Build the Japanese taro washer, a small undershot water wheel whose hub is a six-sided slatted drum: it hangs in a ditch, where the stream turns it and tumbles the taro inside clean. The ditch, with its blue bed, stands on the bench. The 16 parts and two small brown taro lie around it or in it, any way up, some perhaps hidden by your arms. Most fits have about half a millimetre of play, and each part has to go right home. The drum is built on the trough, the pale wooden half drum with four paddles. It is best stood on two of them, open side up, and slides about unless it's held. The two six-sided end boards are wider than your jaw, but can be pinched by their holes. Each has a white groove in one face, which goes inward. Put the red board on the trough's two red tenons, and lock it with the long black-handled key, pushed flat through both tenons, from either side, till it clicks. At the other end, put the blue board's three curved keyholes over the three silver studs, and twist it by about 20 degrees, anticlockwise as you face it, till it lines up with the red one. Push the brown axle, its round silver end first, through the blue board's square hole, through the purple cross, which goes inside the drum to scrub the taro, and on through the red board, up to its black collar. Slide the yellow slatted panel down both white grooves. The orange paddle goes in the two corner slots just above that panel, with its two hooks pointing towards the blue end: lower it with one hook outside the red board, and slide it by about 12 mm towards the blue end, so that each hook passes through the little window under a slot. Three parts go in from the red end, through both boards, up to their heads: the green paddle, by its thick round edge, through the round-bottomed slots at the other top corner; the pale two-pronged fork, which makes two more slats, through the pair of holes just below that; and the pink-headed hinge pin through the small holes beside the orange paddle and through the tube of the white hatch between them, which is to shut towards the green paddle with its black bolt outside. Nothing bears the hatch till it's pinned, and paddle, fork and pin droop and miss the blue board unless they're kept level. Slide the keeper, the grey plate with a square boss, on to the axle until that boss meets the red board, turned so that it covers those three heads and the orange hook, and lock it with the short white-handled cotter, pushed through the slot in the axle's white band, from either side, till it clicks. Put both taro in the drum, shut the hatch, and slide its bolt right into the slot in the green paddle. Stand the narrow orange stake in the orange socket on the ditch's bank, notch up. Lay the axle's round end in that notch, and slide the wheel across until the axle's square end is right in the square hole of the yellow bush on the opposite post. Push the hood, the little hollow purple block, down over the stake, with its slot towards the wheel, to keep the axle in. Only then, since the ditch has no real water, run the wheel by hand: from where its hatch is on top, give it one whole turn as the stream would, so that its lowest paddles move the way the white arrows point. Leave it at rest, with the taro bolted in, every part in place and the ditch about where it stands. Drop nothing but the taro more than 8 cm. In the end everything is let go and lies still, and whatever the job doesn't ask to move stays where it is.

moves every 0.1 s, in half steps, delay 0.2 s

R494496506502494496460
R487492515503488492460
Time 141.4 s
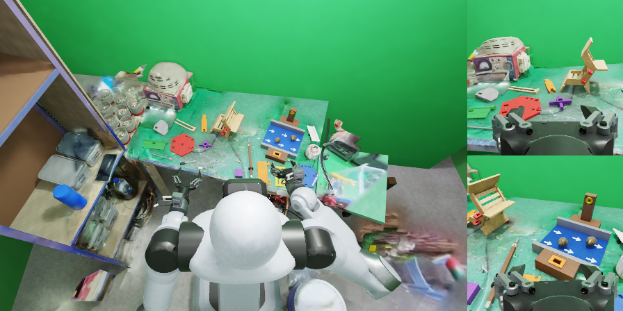C561 R566778394489554584599499514090e634746264 L458782387511527596599504487090e442757225

R480488525505480486460e548452563
R472484532505472484466e557438581
R472482538507468480478
R472482540507470480489
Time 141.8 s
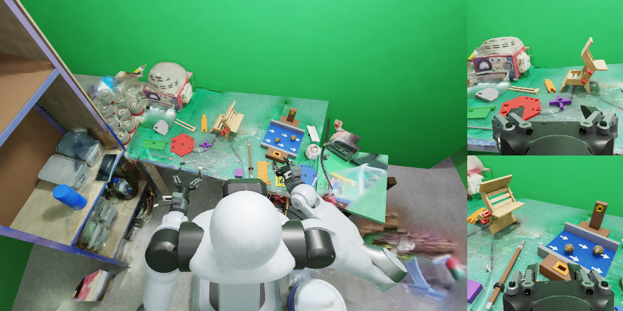C561 R561776398481552583595490528038e639740272 L458782387511527596599504487090e442757225

R472482540507470480500e527454572
R470480540507470480500e527448572
R474480540507470480500
R472480540507470480500
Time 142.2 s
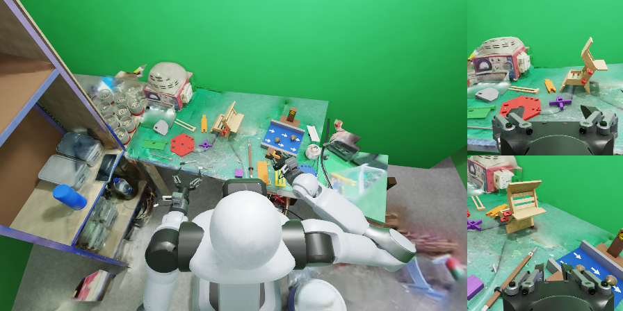C561 R554772406470552580584475548028e644733285 L458782387511527596599504487090e442757225

R475480542509470479500
R470480540507470482500e502474560
R472482540507470482500e500472564
R475478544509470479500
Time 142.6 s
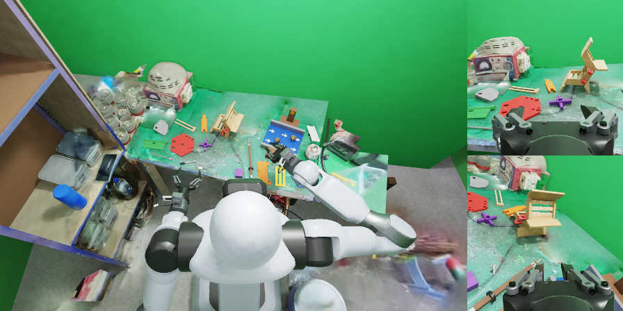C561 R547768413459554574566462565028e645729297 L458782387511527596599504487090e442757225

R473480542507470480500
R471480542507470482500
R473482544509472481500
R473486542507472480500e484476565
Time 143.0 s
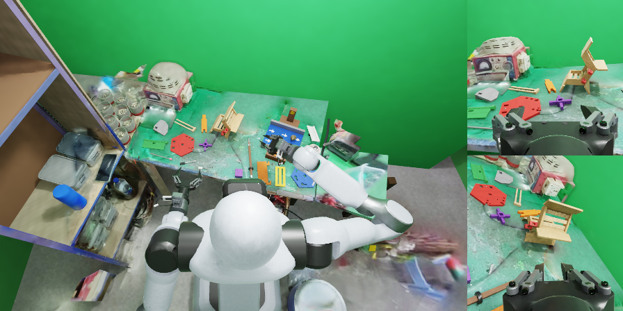C561 R540764420450556566543450575028e644725309 L458782387511527596599504487090e442757225

R470488540507470480500e482474565
R473488544509470481500
R473494542507470482500
R473496542507470480500
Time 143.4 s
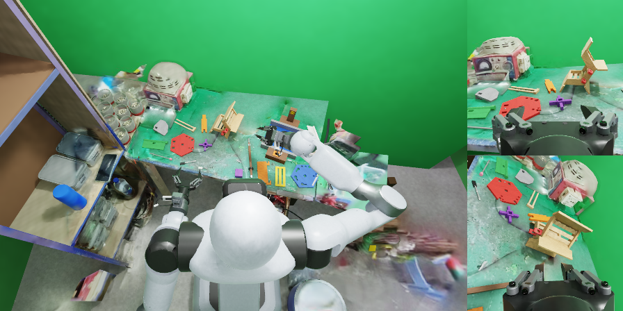C561 R534762428444560557518442579028e639722322 L458782387511527596599504487090e442757225

R473496544507470480500
R473498542507472482500
R473500544507472482500
R473502542507470480500
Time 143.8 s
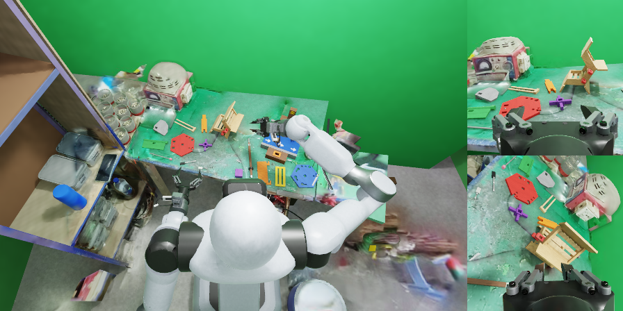C561 R528762434442565548494437578028e633719333 L458782387511527596599504487090e442757225

R473502544507470480500
R475502544507472482500
R475502542507472482500
R475502542505472480500
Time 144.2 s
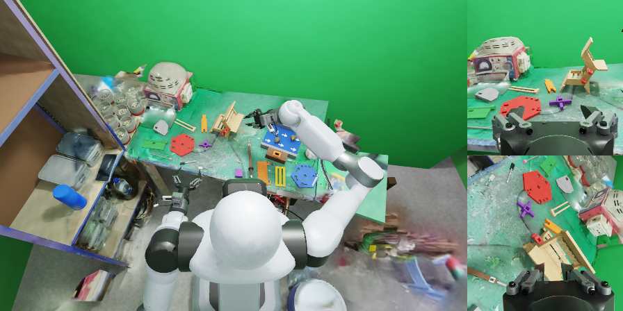C561 R520762442441572537465436569028e622715347 L458782387511527596599504487090e442757225

R473502544507472480500
R473502544507472482500
R477504542505472482500
R480502539505476482500
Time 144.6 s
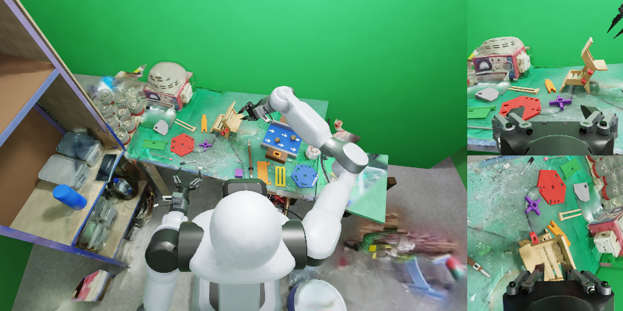C561 R514763448444578528444439557028e611711356 L458782387511527596599504487090e442757225

R488500531505484488500
R492500525503488490500
R493502520503488490500
R489500519503488492500
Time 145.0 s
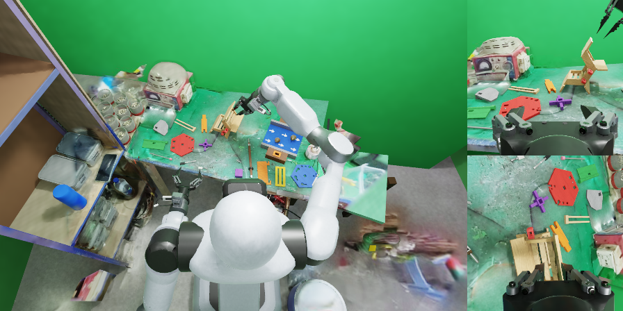C561 R510764455449583522429445543028e598706364 L458782387511527596599504487090e442757225

R495502516502490494500
R497502514502492494500
R497500514502494494500
R495500512502492494500
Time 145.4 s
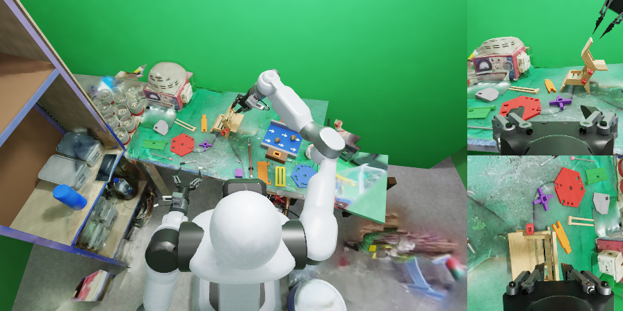C561 R507764457451585519423447537028e592704367 L458782387511527596599504487090e442757225

R495500512504492494500
R499500510502496496500
R500498504e494486502
Re502488500
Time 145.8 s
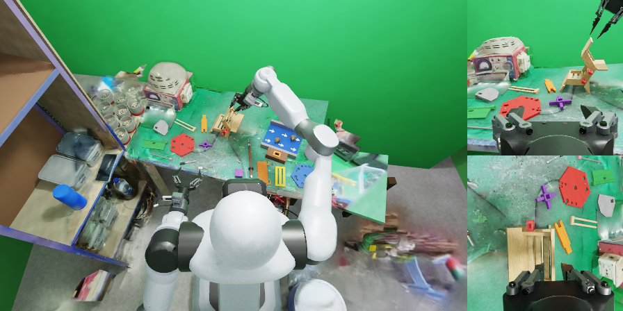C561 R506764459453587518419450531028e587703368 L458782387511527596599504487090e442757225

R504498504
hold
hold
hold
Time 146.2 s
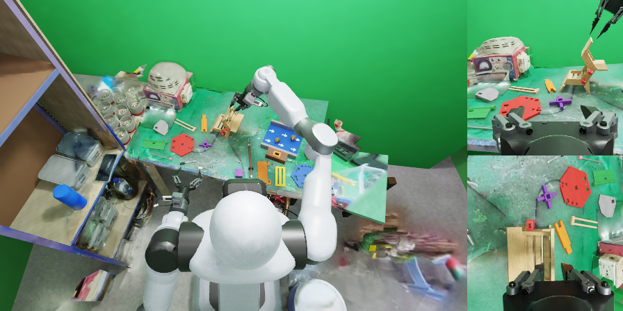C561 R506764459453587517419450531028e586701369 L458782387511527596599504487090e442757225

hold
R492512504
R486524507
R488524503498500498500
R492524503
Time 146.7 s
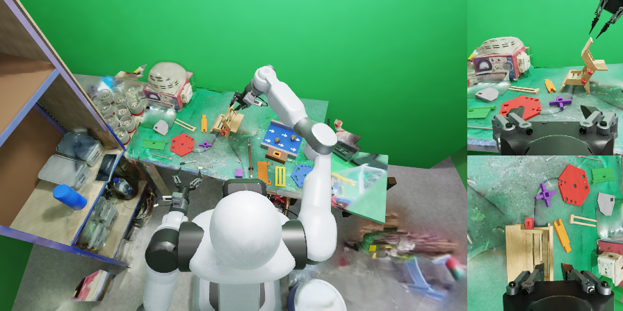C561 R505765461453586518419450531028e585701369 L458782387511527596599504487090e442757225

R494520502
R494522500
R494520500
R494516500
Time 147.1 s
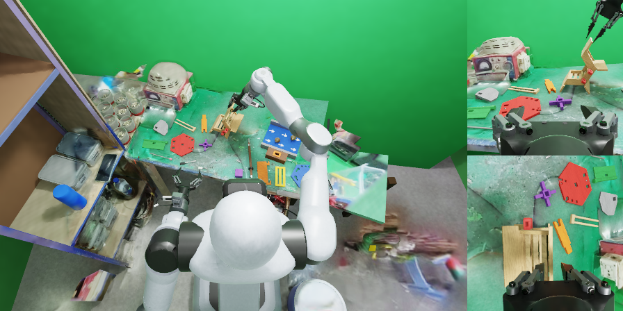C561 R503768461454587518419450532028e582702369 L458782387511527596599504487090e442757225

R494516500
R494518500
R494516498e496494500
R498510498500500500473e500492500
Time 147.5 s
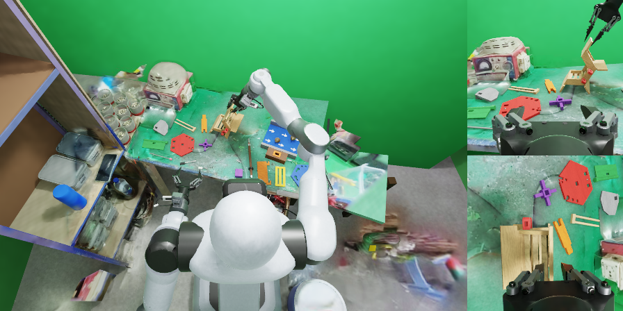C561 R502771462454587518419450532028e580703370 L458782387511527596599504487090e442757225

R502502500502500498473
R502500500500500498484
R500500500500500500495
R500500500500500500495
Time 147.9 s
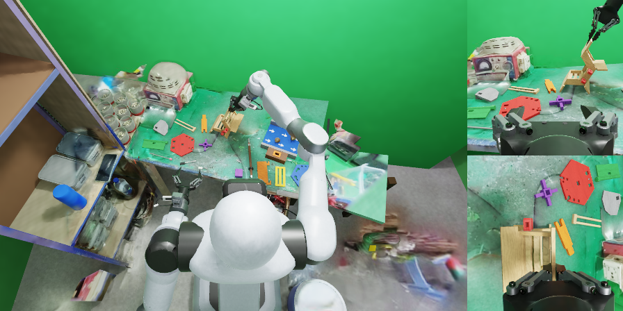C561 R502772462454587518419451532006e580702370 L458782387511527596599504487090e442757225

R500500500500500500495
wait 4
R500482500
R500464500
R498450502
R498450502
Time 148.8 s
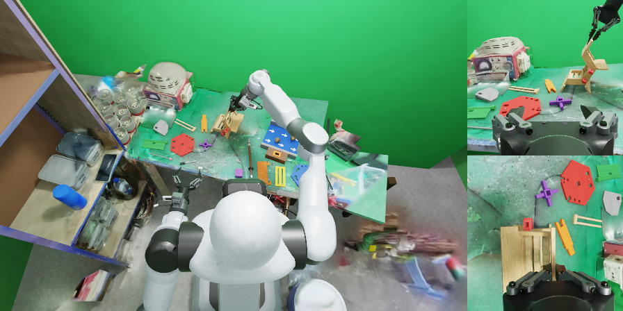C561 R502771462454587517419451532006e580702370 L458782387511527596599504487090e442757225

R498470500
R498488500
hold
hold
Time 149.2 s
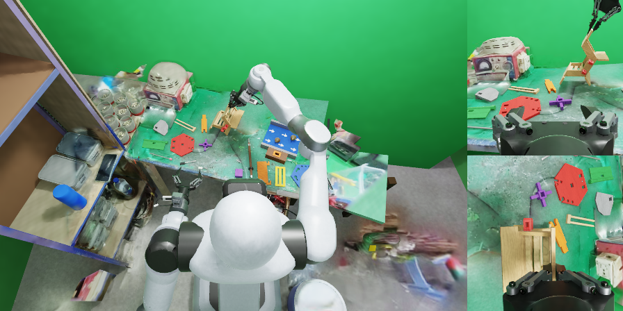C561 R502764462454587518419451532006e582699370 L458782387511527596599504487090e442757225

hold
R501498488504504504495
R501498478508510507495
R499500456515514513495
R490498439519516517495
R489500425521516519495
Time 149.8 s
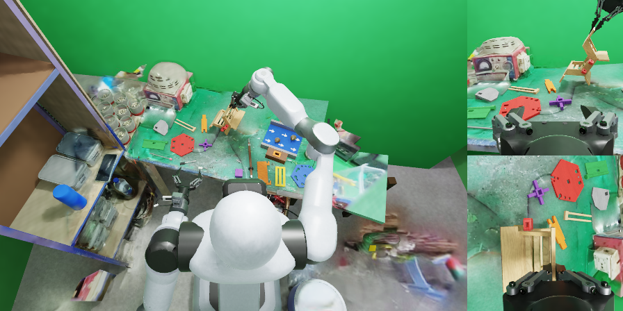C561 R503763460452583528425445536006e593701366 L458782387511527596599504487090e442757225

R487498421521516521495
R487500421521516519495
R487500423521516519495
R487502423521516521495
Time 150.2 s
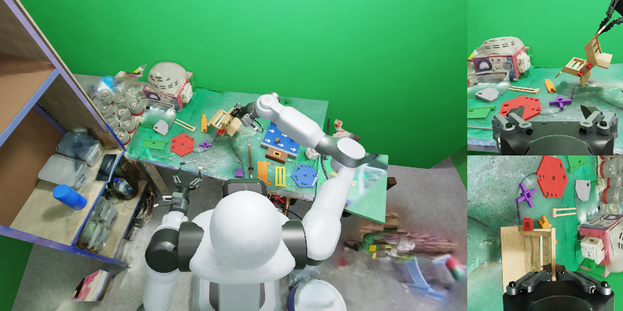C561 R504763447448570549439430537006e613709356 L458782387511527596599504487090e442757225

R493506424521518521495
R491512424521520519495
R491518422521518519495
R491526422519518521495
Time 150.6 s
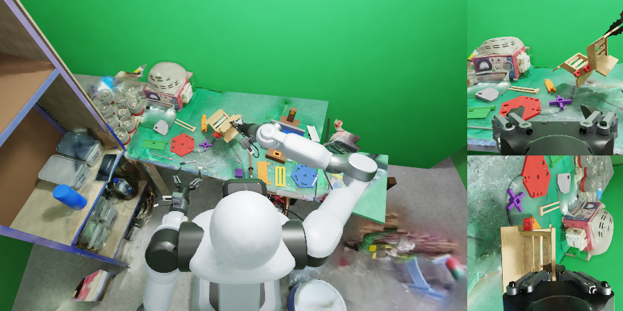C561 R504762437448555566454417533006e623717346 L458782387511527596599504487090e442757225

R495530426519520519495
R493534424519520519495e479664395
R491534424519518521495e454714339
R501544426518524525495e434700306
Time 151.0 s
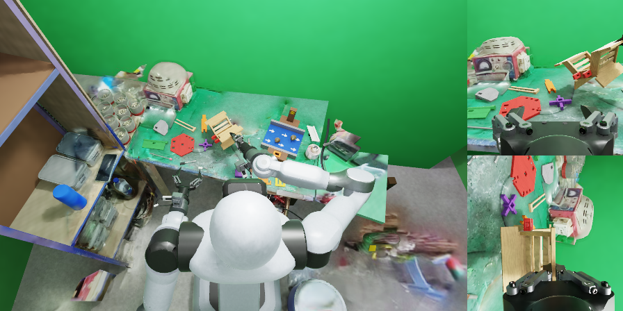C561 R503766422454533582471407521006e622736331 L458782387511527596599504487090e442757225

R508550429517526523495
R506548432515524523495
R506546435517524521495e411576321
R506532462509514511495e432546376
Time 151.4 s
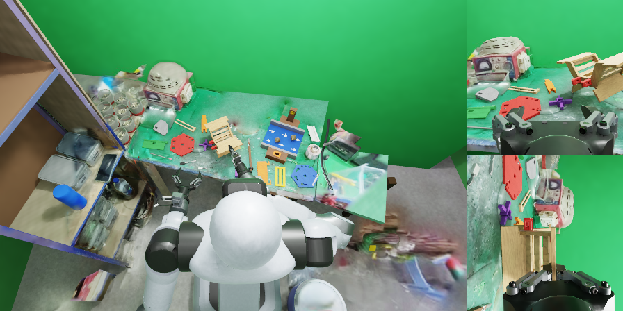C561 R503773408464512593490401509006e611767299 L458782387511527596599504487090e442757225

R504534470503510508495
R508516475513514509495
R496536474506508508495e447514427
R495544484e452510435
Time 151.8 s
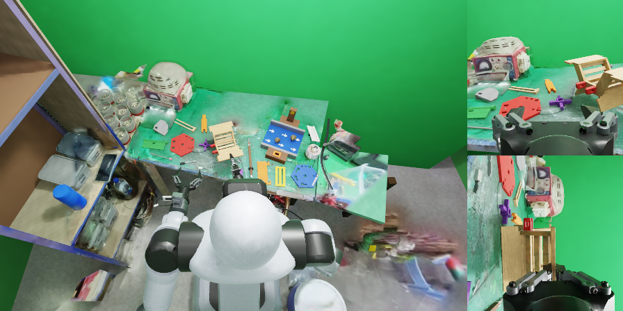C561 R505777401474501597499400501006e599775278 L458782387511527596599504487090e442757225

R504530494502504502495
R502522498
R498520498e476502475
R498516498e481502477
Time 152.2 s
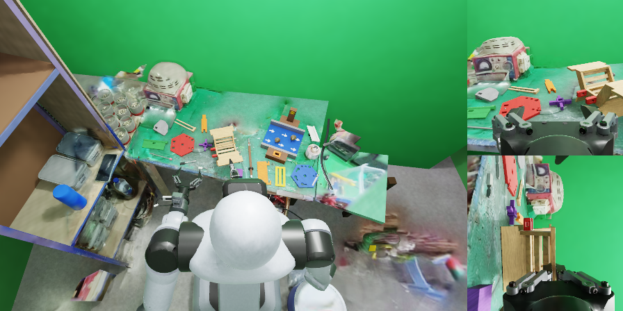C561 R504784399476500597501400501006e592776269 L458782387511527596599504487090e442757225

R500506498e500500500 Le500500500
R500506500
R496502500
R496508498
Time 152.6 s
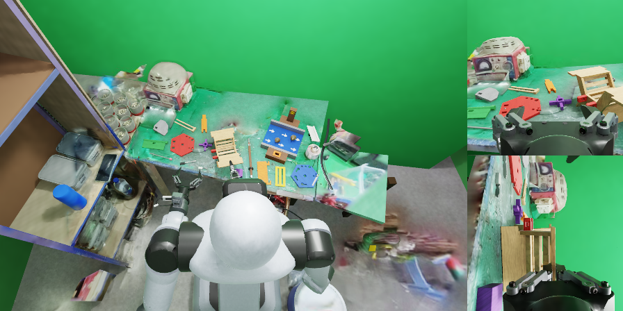C561 R505787399476501597501400501006e590776267 L458782387511527596599504487090e442757225

R494502498e507500512 Le500500500
R494504498
R494502498
R496502498
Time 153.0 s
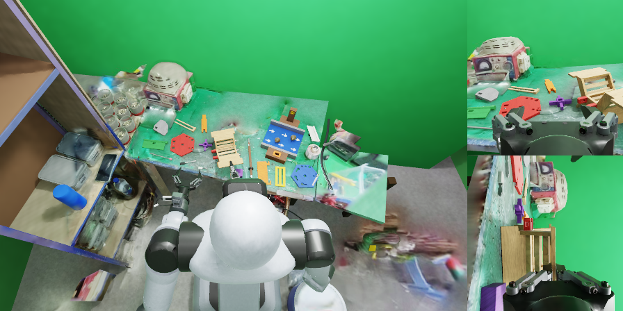C561 R505789400476500597501400501006e591776268 L458782387511527596599504487090e442757225

R496500498
R496500498
R496500498
R496500498
R496500498
R496500498
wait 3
R498500498500500500519 L497506510494500500477
R500500500500500500519 L495510522486498501477
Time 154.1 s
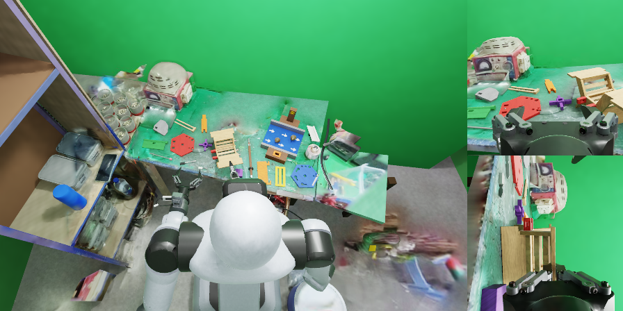C561 R505789399476500597501400500006e591776269 L458782387511527596599504487090e441758227

R500500500500500500516e493500488 L491510541480496501483e464538566
R502500500500500500505e493500488 L489510555474496500500e456550595
R506504500 L490510563470498502500
R504502502 L488512567470496502500
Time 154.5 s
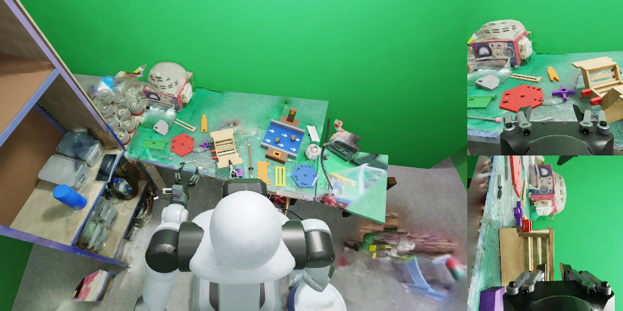C561 R504788399475500597501400500024e591776268 L456787393509544590599502489067e433761238

R505500490500496500500 L488516567470496504500
R507500480500490500500 L482532563460498507500e293394717
R510500463500484500500e529480454 L474534566456496509500e346386720
R511498455500478500500e537474448 L464532572457494511500e395386709
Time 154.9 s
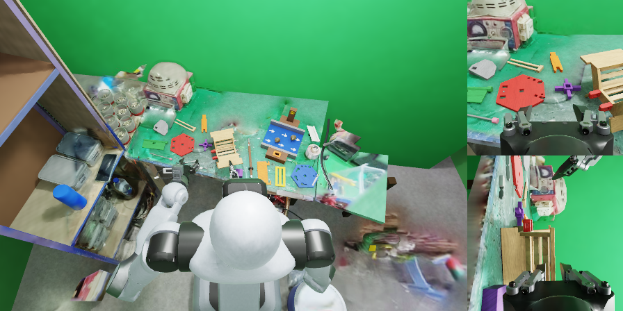C561 R505789397472500596501400500024e594775266 L456790405508561579600497492067e408757269

R517500459500480500500 L461528575458494509500e436390688
R520496471502482500500 L463520576464494508500
R523496489502482500500 L468518570468494506500
R530498502500484500500 L476516562472496506500e500402620
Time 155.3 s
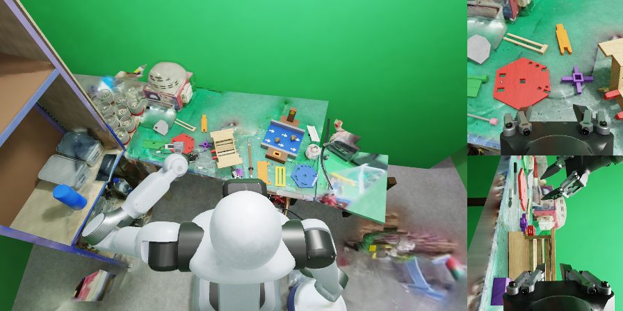C561 R506789390460500591501400501024e601771261 L453796415505580560600497495067e392740301

R527496508502488500500 L475510546482496505500e501422584
R525492510504488500500 L478508537486496505500
R527496512502486500500 L490512529484498503500
R529500514502488498500 L492508529486498501500e514436559
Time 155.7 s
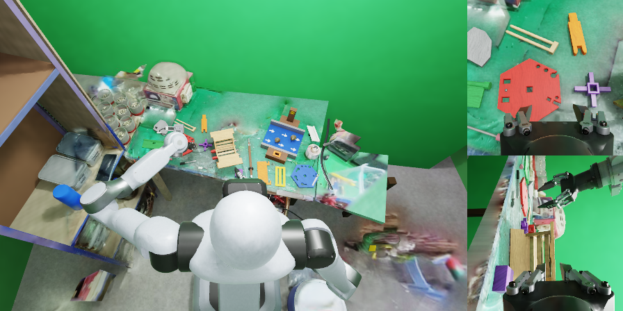C561 R511789389448499586502400500024e612766263 L449800425502590543600499499067e392723324

R523498513502490498500 L486506525490498503500
R517498509500492500500 L485506521492498503500
R510498505 L497504510e510462525
R508498503502494500500 L495502510496498502500
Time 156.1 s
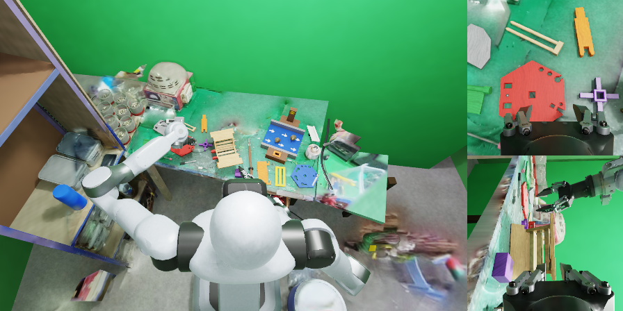C561 R516789391443500582501400500024e617763265 L448802430501593536600499500067e394714332

R510498505502492500500 L495504512492498503500
R519500509502494498500 L495506514492500501500
R514498507500494500500 L493502516494500500500
R508498505 L493502508
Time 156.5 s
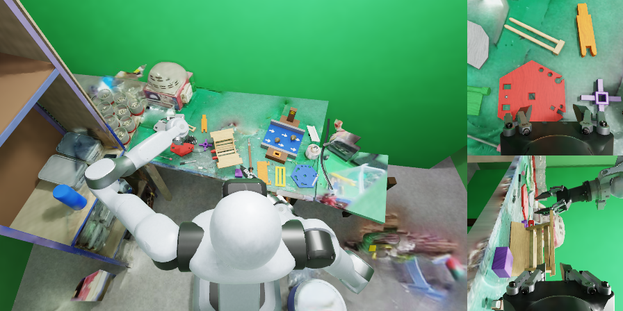C561 R518789392439500579501400500024e620761267 L448803432501595531600499500067e397708338

R504498504 L496500504
hold
hold
hold
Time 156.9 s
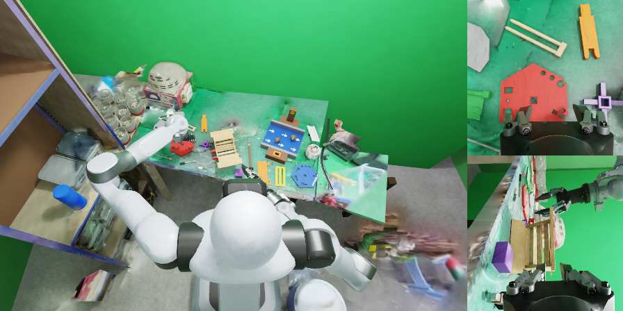C561 R519789393437500578501400500024e621760269 L447803433500596530600500500067e399705340

hold
R489496513500498498500 L500514506
R479496523 L501528510500498502500
R483494517 L500526506
R485500513 L500522502e513478515
R483504515 L496520506e511470517
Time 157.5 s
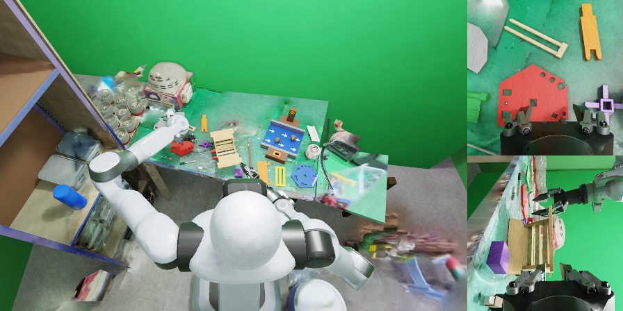C561 R517788396437500578501400500024e620762271 L447807434499596529600500501067e400705342

R483500515500500498500 L494516506
R485502511 L496514506
R489500511 L500512504
R489502511 L500514502e511480513
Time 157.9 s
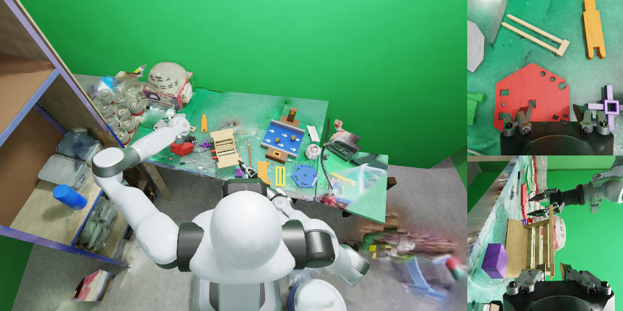C561 R514788399437501578499400500024e618764273 L447810435499596530600500501067e402702345

R489502511 L500514502e513474515
R489502511 L496510504
R492502506500498500477 L496506502500500500477
R494502500500498500477 L500502502500500500477
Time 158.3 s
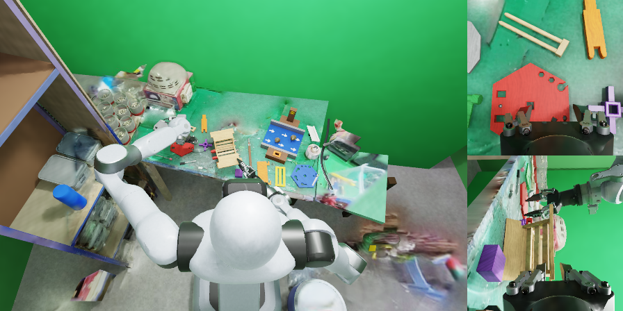C561 R513788401437501578500400500024e616765275 L447812436499596529600500501067e404700346

R498502498500500500486 L498502500500500500484
R498500498500500500495 L500502500500500500487
R498500498500500500495 L500502500500500500487
R498500498500500500495 L500502500500500500487
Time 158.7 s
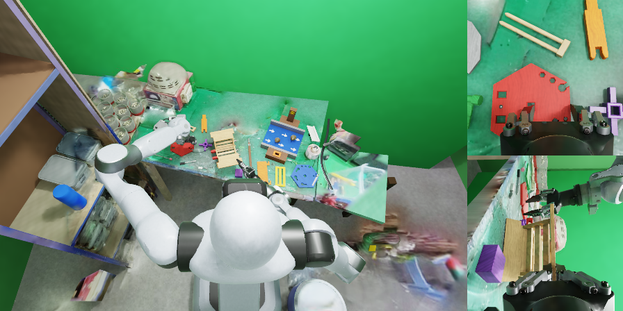C561 R512789402437501578499400500006e616766275 L447812436499596530600500501058e404699346

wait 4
L500482498
L500464498
L500450502
L502450506e498456500
L502468504e502464504
L500484504
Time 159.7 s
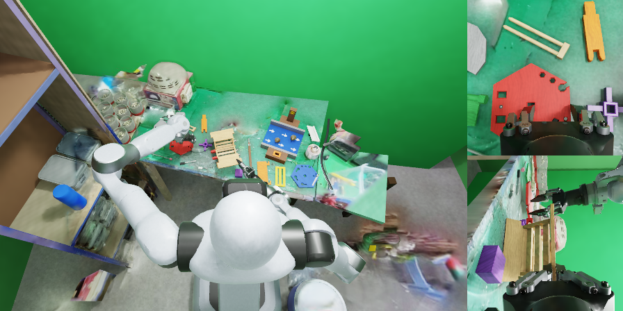C561 R512789402437501578499400500006e616766275 L447807435499596529600500502058e403697346

L504496498
L506496500
L504496502
L502496502
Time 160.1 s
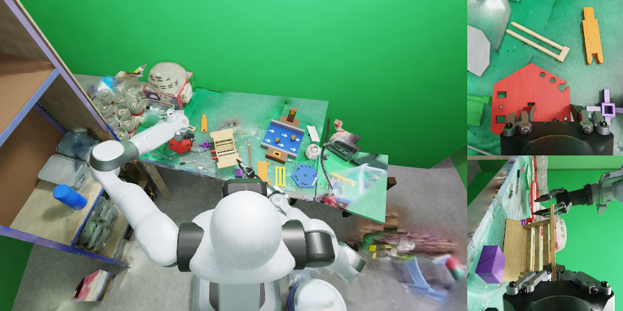C561 R512789402437501578499400500006e616766275 L447804436499596529600500501058e403693346

hold
hold
hold
hold
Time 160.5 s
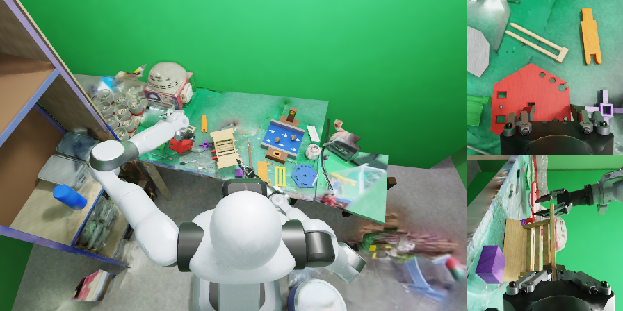C561 R512789402437501578499400500006e616766275 L447804436499596529600500501058e403693345

L504492496502500494490
L509486491501498486490
L509476487502496476490
L517468485504496470490e463480460
L517464483504494466490e461478454
L517464479504496466490
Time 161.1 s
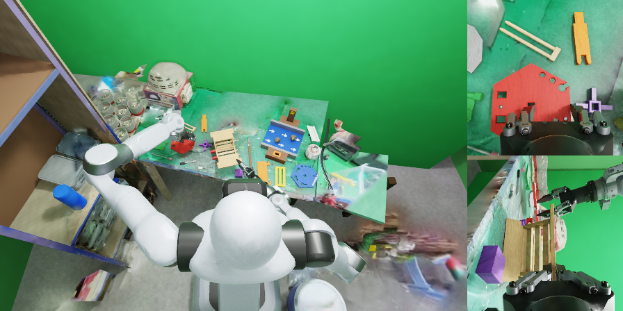C561 R512789402437501578499400500006e616766275 L451799434515594531599484503058e397692340

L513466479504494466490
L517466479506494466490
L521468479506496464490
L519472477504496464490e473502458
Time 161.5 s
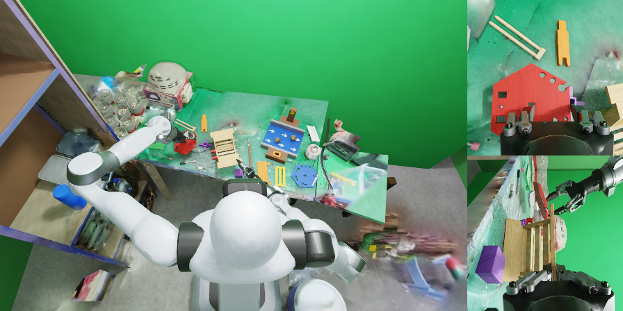C561 R512789402437501578499400500006e616766275 L455792430537586536591459505058e390691330

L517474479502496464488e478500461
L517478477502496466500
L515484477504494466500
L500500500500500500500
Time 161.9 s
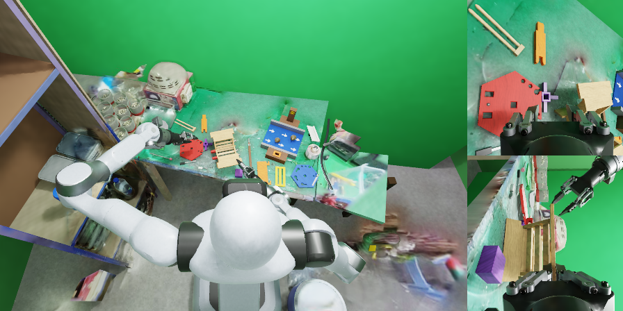C561 R512789402437501578499400500006e616766275 L460785426557572539576436506045e385692323

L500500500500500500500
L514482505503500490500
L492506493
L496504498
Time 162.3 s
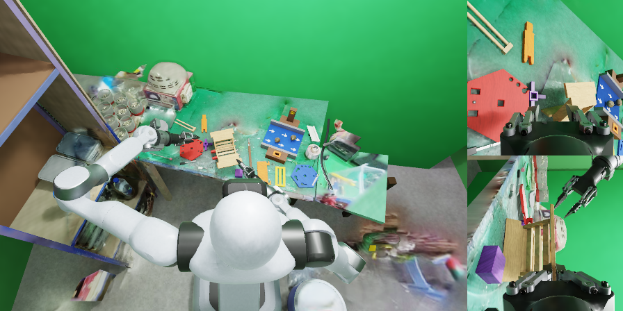C561 R512789402437501578499400500006e616766275 L462783426562567541572431505044e384693321

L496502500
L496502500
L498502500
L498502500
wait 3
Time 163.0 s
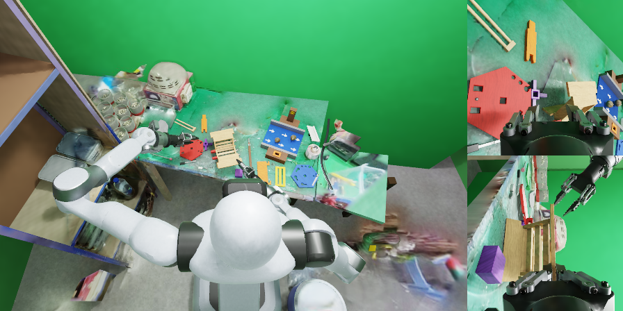C561 R512789402437501578499400500006e616766275 L462784425562567540572431506044e384693320

L498506500499502508522
L498514500495502514522
L500520504491504523516
L500528504490506531500
L498530506488506535500
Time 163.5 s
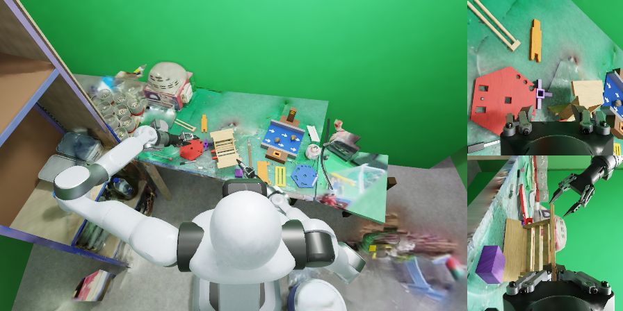C561 R512789402437501578499400500006e616766275 L461787425555575537578438508066e386692324

L498532504488506535500
L496530506488506535500e546468561
L496528504488506531500e548468559
L494518506493504522500
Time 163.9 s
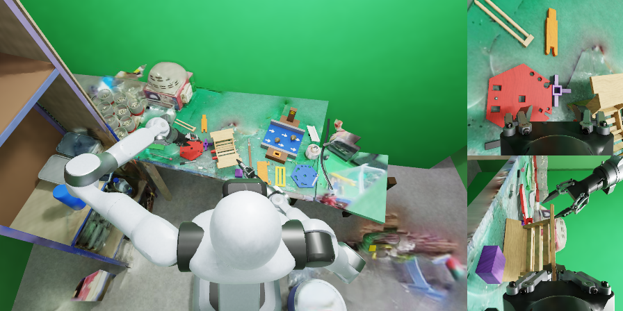C561 R512789402437501578499400500006e616766275 L460793426539588529590457509066e391689332

L492516504495502518500
L492516503495502516500
L498514504495504516500
L494514504493502516500
